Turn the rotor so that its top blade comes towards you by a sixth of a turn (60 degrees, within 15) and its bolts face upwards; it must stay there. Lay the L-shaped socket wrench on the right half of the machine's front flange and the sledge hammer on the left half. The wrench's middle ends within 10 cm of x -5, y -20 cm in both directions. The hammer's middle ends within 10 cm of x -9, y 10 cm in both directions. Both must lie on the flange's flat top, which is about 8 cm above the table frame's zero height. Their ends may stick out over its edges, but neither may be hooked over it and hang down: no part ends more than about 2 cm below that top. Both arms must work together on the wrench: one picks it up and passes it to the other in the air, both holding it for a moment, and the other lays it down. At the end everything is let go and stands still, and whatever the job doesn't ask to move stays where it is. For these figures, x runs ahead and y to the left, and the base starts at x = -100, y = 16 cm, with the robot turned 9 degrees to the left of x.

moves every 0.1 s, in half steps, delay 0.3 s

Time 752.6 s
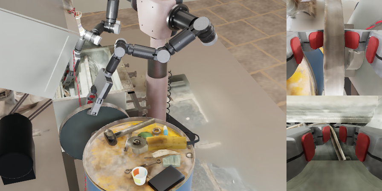C537 R357867768459591493478497597024e427785827 L419823637454588489476499597011e523746663 E490560

R499504502
R497504501
R497504501
R499504502499500502500 Le505500491
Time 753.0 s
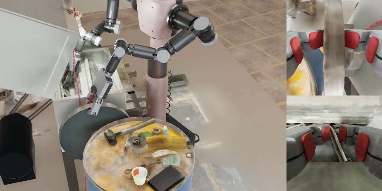C537 R356868768458591493477497597024e427786827 L419823637454588489476499597011e523746663 E490560

R500504500 Le505500491
hold
hold
hold
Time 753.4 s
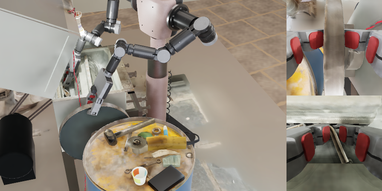C537 R356869768458590493477497597024e428786828 L419823637454588489476499597011e523746662 E490560

hold
L498500499
R499502502501502498500 L494500499
L496500498
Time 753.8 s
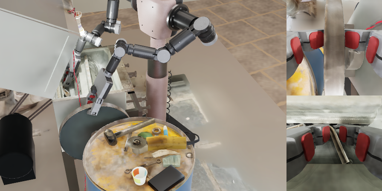C537 R356869768458590493477497597024e428786828 L419823637454588489476499597012e523746662 E490560

R500500500 L496500498e503504499
R502502501501500498500 L494500499499500502500
R501508498e496486498 L495504497
Re498480499 L496502498
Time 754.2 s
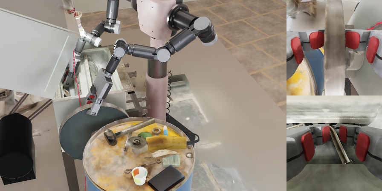C537 R356869768458591494478497598024e427786827 L418823637454588489475499597012e523745662 E490560

R501498503502500497500 L496498500
L496502500
L498500499
R500504500 L496500498
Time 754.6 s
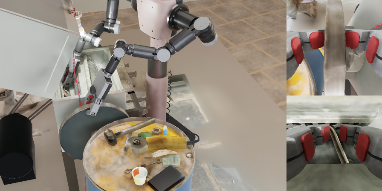C537 R356870768459591494478497598024e427785827 L417823637453588489475499597013e523745662 E490560

L496500500
R500502500500500496500 L496500500499500502500e502502496
Le503504495
R500500500 L498502499
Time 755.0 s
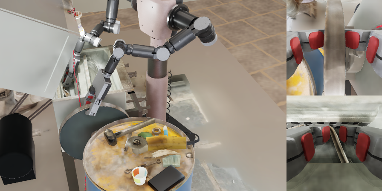C537 R356870768460591494478496597024e426785827 L416823636453588489475499597011e522743662 E490560

L496500500
R499502502 L494500499
L496500498
hold
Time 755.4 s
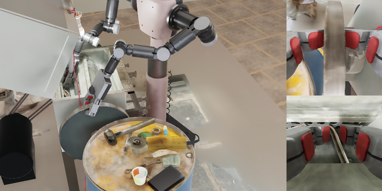C537 R356871768461592494478497597024e426784826 L416823636453587489475499597011e522744662 E490560

hold
hold
hold
R500500500
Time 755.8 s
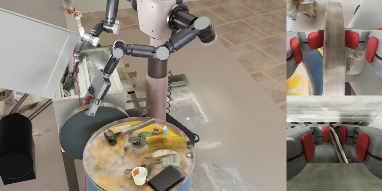C537 R356871768461592494478497597024e426784826 L415823636453587488475499597012e522742663 E490560

R498502499
R498504499
R500504500499500502500
hold
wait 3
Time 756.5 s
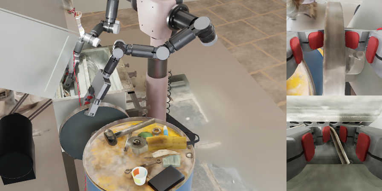C537 R356872768461592494478497597024e426785826 L415823636453587488475499597012e522742663 E490560

hold
R500502500
hold
R500502500499500502500
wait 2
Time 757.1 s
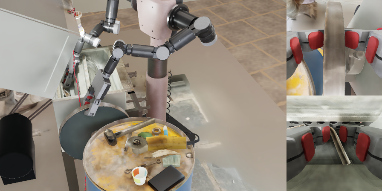C537 R356872768461592494478497597024e426785827 L415823636453587488475499597011e522742663 E490560

hold
hold
hold
R500500500
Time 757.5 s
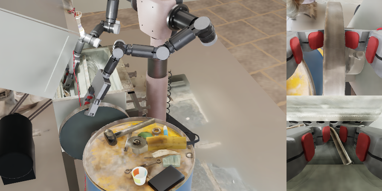C537 R356873768460591494478497597024e426785827 L415823636453587488475499597011e522742663 E490560

R500502500
R500502500501500503500
hold
hold
hold
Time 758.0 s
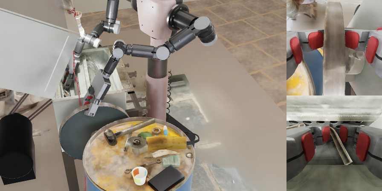C537 R356873768460591494478497597024e427785827 L415823636453587488475499597011e522742663 E490560

hold
R499500502500500500494
R500500500500500500494
R500500500500500500506
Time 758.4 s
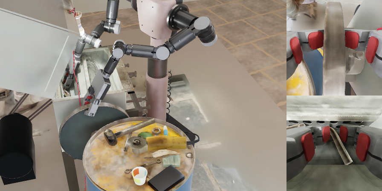C537 R356873768459591494477497597024e427785827 L415823636453587488475499597011e522742663 E490560

R500500500500500500500
R500500500500500500500
R496496507
hold
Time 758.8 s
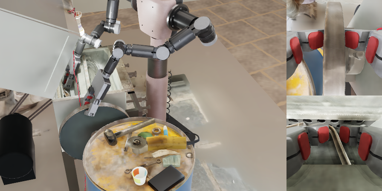C537 R356874767459591494477496597017e427785827 L415823636453587488475499597011e522742663 E490560

hold
hold
hold
R499500502
R499502502
R499502502501498498500
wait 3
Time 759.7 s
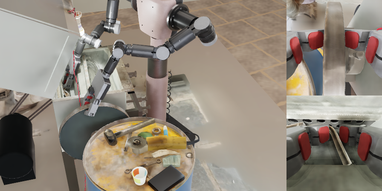C537 R356874768459591493477497597017e427786827 L415823636453587488475499597011e522742663 E490560

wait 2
R500502500502496501500
R499502502
R499500502502498501500
hold
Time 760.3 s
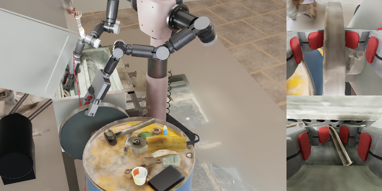C537 R356874768460591493476496597017e427785827 L415823636453587488475499597011e522742663 E490560

hold
hold
hold
R500500500501498498500
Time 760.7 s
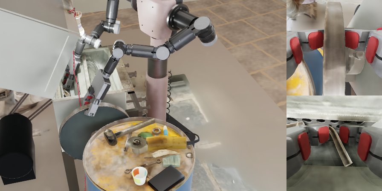C537 R356874768459591494474495596017e426785827 L415823636453587488475499597011e522742663 E490560

R499498502501498494500
R499498502501500494500
R498496499502500496500
hold
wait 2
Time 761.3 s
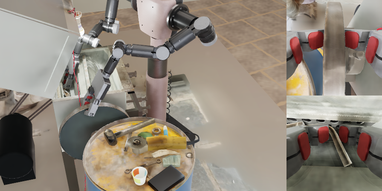C537 R356874768463593494474496596017e425784826 L415823636453587488475499597011e521742663 E490560

hold
R500498500500500496500
R498498499501500494500
R496498500500500496500
R498498499501500494500
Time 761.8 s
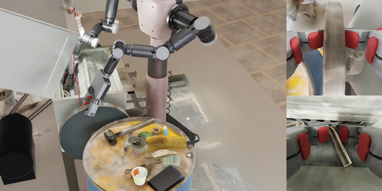C537 R356874768464593495474495596017e424783826 L415823636453587488475499597011e521742663 E490560

hold
hold
hold
hold
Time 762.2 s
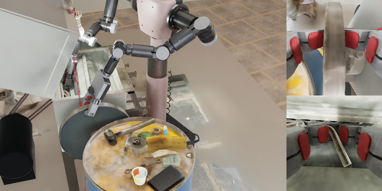C537 R356874768467594495473495596017e422781824 L414823636453587488475499597011e521742663 E490560

R500500500500500496500
hold
R499496502501502494500
R499498502502502492500
R498496499
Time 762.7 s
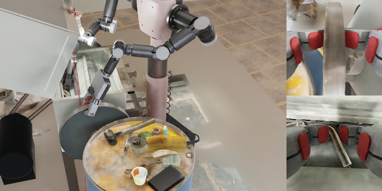C537 R356874768468595496473495596017e421780823 L414823636453587488475499597011e521742663 E490560

hold
hold
hold
R500500500
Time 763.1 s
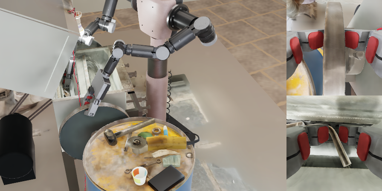C537 R355874768472596497473495596017e419777821 L414823636453587488475499597011e521742663 E490560

R498500499500500496500
R500498500501500494500
R498496499501500494500
hold
hold
